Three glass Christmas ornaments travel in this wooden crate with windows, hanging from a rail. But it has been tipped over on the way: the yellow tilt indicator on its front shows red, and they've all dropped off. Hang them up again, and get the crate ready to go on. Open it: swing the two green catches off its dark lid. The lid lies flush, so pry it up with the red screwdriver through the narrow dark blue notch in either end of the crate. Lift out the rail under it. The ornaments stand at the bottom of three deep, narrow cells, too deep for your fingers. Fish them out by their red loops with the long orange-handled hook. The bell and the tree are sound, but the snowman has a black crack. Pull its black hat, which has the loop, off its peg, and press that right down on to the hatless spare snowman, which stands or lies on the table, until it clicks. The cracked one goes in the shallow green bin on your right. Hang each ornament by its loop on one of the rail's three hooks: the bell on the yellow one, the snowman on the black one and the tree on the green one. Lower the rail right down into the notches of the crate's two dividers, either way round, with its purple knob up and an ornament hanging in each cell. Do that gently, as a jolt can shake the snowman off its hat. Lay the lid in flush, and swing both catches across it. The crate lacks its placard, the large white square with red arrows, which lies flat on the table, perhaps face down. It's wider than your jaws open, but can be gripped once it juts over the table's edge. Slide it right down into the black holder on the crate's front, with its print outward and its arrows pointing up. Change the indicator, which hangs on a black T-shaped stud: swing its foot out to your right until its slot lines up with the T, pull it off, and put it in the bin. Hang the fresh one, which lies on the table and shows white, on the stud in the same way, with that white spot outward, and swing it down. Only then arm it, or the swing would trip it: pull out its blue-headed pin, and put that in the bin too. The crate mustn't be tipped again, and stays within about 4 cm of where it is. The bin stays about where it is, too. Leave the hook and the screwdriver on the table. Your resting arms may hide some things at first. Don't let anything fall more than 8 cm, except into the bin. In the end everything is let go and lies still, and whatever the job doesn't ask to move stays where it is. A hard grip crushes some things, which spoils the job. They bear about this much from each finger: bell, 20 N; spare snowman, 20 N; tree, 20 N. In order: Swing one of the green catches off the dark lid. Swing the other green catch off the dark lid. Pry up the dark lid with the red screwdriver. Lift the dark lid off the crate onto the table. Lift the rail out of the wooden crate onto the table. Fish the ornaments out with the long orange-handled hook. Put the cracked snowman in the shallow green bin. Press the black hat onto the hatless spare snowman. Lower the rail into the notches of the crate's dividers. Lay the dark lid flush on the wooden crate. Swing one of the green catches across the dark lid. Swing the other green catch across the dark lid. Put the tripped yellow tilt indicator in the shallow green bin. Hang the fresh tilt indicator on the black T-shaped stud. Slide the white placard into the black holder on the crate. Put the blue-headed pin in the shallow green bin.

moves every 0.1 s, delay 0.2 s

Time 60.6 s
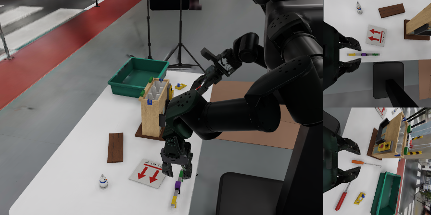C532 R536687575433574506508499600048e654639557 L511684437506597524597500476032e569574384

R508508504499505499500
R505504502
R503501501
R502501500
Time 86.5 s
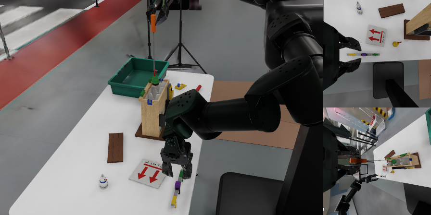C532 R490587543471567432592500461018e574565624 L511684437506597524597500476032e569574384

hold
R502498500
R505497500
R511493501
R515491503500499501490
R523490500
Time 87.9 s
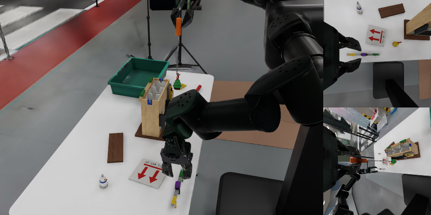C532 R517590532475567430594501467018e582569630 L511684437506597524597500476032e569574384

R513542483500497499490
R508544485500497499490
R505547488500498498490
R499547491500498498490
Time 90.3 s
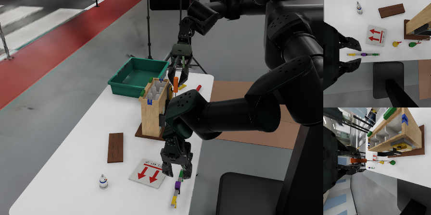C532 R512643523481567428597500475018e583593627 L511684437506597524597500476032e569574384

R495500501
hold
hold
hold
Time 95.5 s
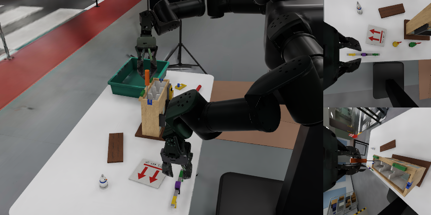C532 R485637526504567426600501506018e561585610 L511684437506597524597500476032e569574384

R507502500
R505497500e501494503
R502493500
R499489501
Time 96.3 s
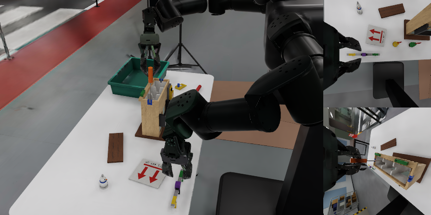C532 R488631527504567426600500506018e562580613 L511684437506597524597500476032e569574384

R499459500
R498457500
R498458499
R499458498
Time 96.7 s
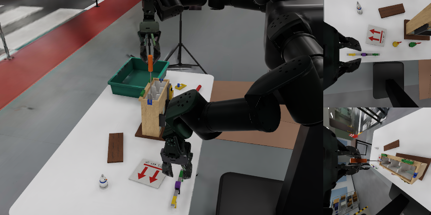C532 R488618527504567426600500506018e561574613 L511684437506597524597500476032e569574384

R499458498
R498457499
R498457499
R499457499
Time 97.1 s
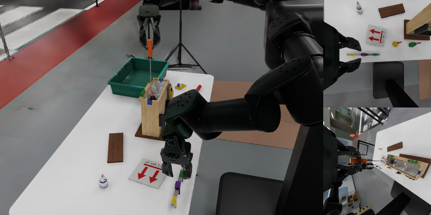C532 R488602527505567426600500506018e561567612 L511684437506597524597500476032e569574384

R499458499
R499466498
R499474498
R500486499e500487496
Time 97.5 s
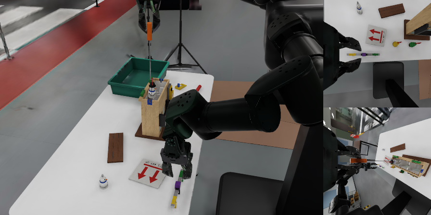C532 R487587527504567426600501506018e560559610 L511684437506597524597500476032e569574384

R499494499e501491498
R498500501
hold
hold
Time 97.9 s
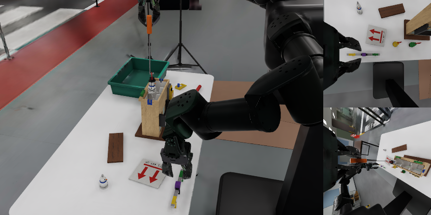C532 R487584527504567426600501506018e560556608 L511684437506597524597500476032e569574384

hold
hold
hold
hold
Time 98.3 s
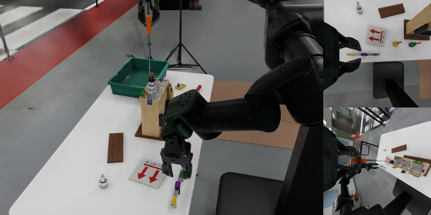C532 R487584527504567426600501506018e560556608 L511684437506597524597500476032e569574384

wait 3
R503499500
R505499499
R511497499500499500490
R516494498
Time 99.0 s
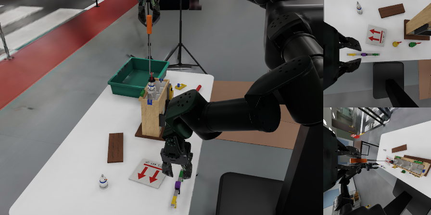C532 R489584526505567426600500507018e561555610 L511684437506597524597500476032e569574384

R524492497500498500490
R530491496500497500490
R535495498500497500490
R538499501500497501490e522495521
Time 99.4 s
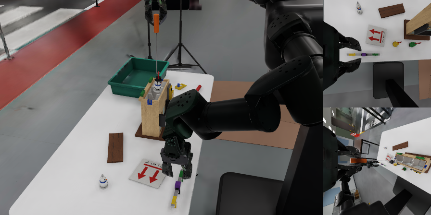C532 R499581524507567426600500510018e565554614 L511684437506597524597500476032e569574384

R538507507e525499524
R536515512
R532523515
R529528516
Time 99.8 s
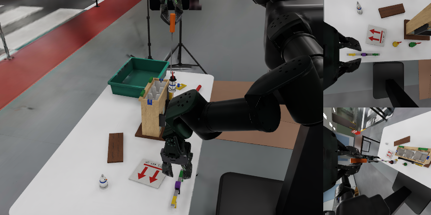C532 R513584527508567426599501512018e574556623 L511684437506597524597500476032e569574384

R524532518
R521536518500501499490
R517538518500502498490
R517539518500502498490
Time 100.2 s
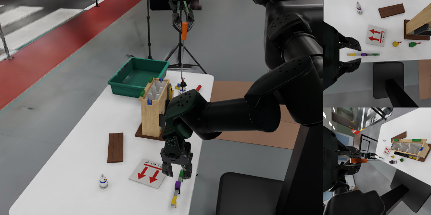C532 R522597533507567426599502511018e584562631 L511684437506597524597500476032e569574384

R515540517500503499490
R515540517500503499490
R514541516500503498490
R513541515500504498490
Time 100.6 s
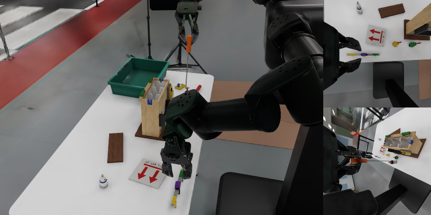C532 R527610539505567426600502508018e593567635 L511684437506597524597500476032e569574384

R513540512500503499490
R513538511500503499490
R511534509500503498490
R509530507
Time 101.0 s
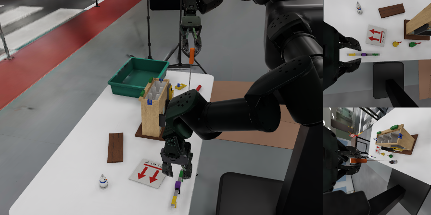C532 R531625544501568426600502503018e601572638 L511684437506597524597500476032e569574384

R506523503e506513501
R504520502e504512500
R503516500
R502514500
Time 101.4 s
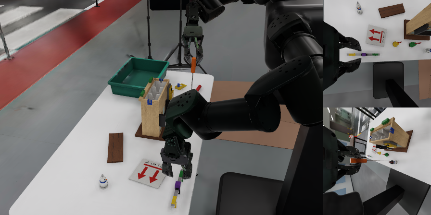C532 R532635546501568426600501502018e604576639 L511684437506597524597500476032e569574384

R502512500
R501511500
R501509500
R502507500
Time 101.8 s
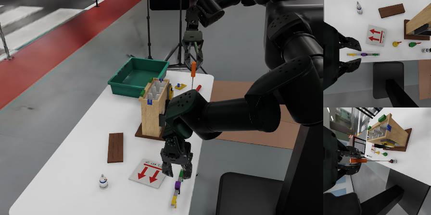C532 R532639546501567426600501502018e604578639 L511684437506597524597500476032e569574384

R500504500
R498503500
R495502500
R494501500
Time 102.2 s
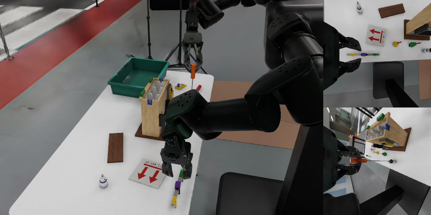C532 R532640546500567426600501501018e603579638 L511684437506597524597500476032e569574384

R493501500
R492501500
R494500500
R496499500
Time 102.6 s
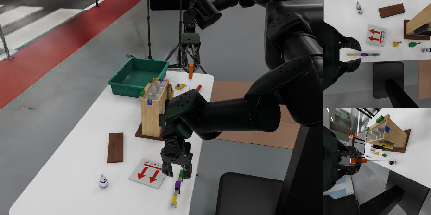C532 R529640546501567426600500501018e601579638 L511684437506597524597500476032e569574384

R498499500
hold
hold
hold
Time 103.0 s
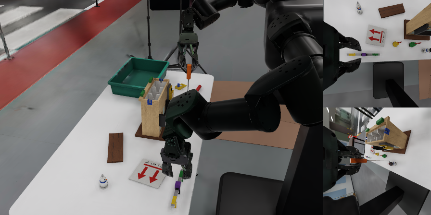C532 R528640546501567426600500501018e600579638 L511684437506597524597500476032e569574384

R499492500
R498484500
R499476501496504498490
R501473502491508495490
R502484506485514490490
R505495508481517486490
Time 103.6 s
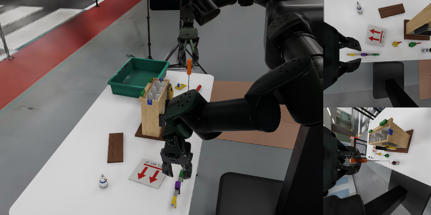C532 R528630546499560420600494494018e604578638 L511684437506597524597500476032e569574384

R507504511479519483490
R507506511479519483490
R507507512479518483490
R507507513478517482490
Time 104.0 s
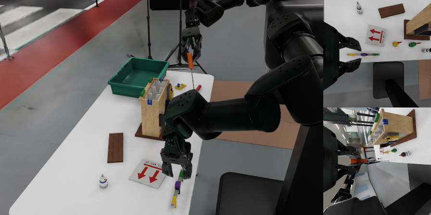C532 R529628548488537408593472477018e613580640 L511684437506597524597500476032e569574384

R505508514478517481490
R504509514478517481490
R504509514478516481490
R504509514478515481490
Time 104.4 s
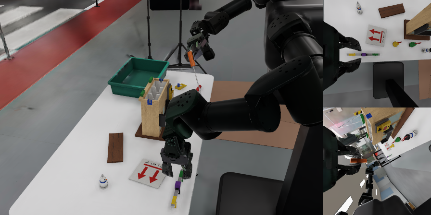C532 R530628554468507405573438471018e622582640 L511684437506597524597500476032e569574384

R503509514478515481490
R502509514478514480490
R501509514477513480490
R500509514477513480490
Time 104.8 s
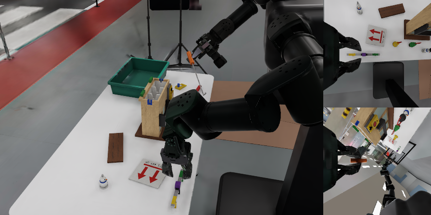C532 R529629559450490414551416481018e625583640 L511684437506597524597500476032e569574384

R499510514477513480490
R499510515477512480490
R498511515477511479490
R496511515478511479490
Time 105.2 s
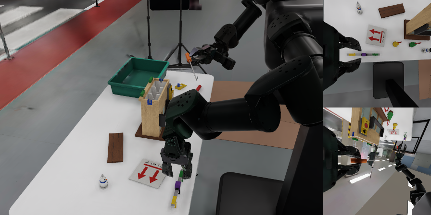C532 R527631566431479431524403506018e627584639 L511684437506597524597500476032e569574384

R495512515478511480490
R494514516478511479490
R493516515478511478490
R492516515478510479490
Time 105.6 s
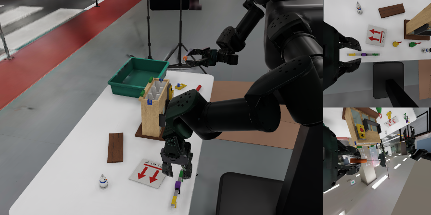C532 R523636575413484454495409540018e629585639 L511684437506597524597500476032e569574384

R492518515478510478490
R491520515479510478490
R490522513480510478490
R489525513480509477490
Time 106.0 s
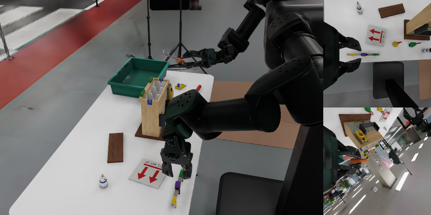C532 R519643581405499469479428566018e629585639 L511684437506597524597500476032e569574384

R488526512481509477490
R486527512483510477490
R486532507484511476490
R485535504484510476490e490512499
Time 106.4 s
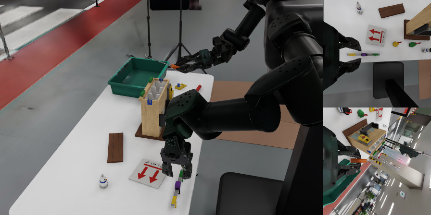C532 R514656588406527481471459586018e628585639 L511684437506597524597500476032e569574384

R486542499486510476490e484520497
R489551499488512475490
R492555491491511477490
R490552490494510480490
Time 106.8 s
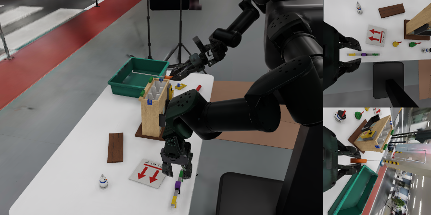C532 R509676589419558487477489597018e621591638 L511684437506597524597500476032e569574384

R492547488496508484490
R493541490498507488490
R497532494499504493490
R499523497
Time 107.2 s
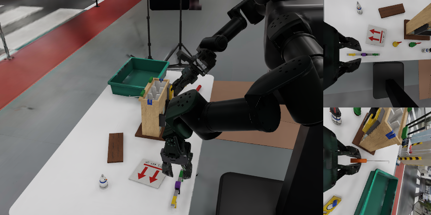C532 R507696585435575493489500599018e610601634 L511684437506597524597500476032e569574384

R502520499
R504519498
R503511498
R504505499
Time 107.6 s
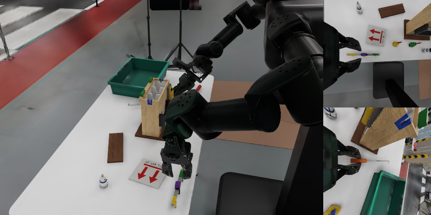C532 R506703585436576494490500600018e606606631 L511684437506597524597500476032e569574384

R503502499
R503502499
R503502499
R502502499
R502502499
hold
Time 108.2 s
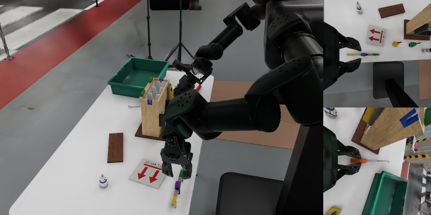C532 R506704585436577494490500600018e606607631 L511684437506597524597500476032e569574384

hold
R501501500500500499523
R501501500500500499523
R500500500500500500519
R499499500500500500508
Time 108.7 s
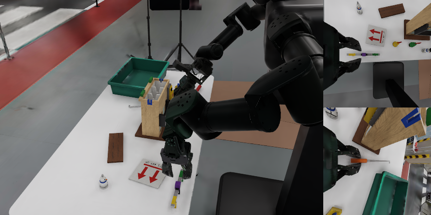C532 R507705585437577494490500599032e606607631 L511684437506597524597500476032e569574384

hold
hold
R498499500
R498499500
